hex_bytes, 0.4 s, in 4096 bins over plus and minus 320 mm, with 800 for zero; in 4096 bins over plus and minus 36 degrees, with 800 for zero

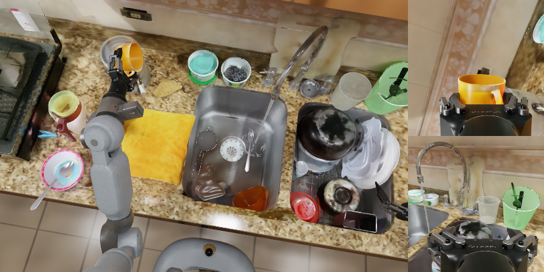R 541 842 172, -19 29 94, 98 -2 21, 102. L -235 784 541, 7 22 97, 30 93 -23, 75. Camera 1265, 0 94 33, 100 0 0

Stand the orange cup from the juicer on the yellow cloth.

8008008008008008000008E392B7AE7CE9D2786A7A
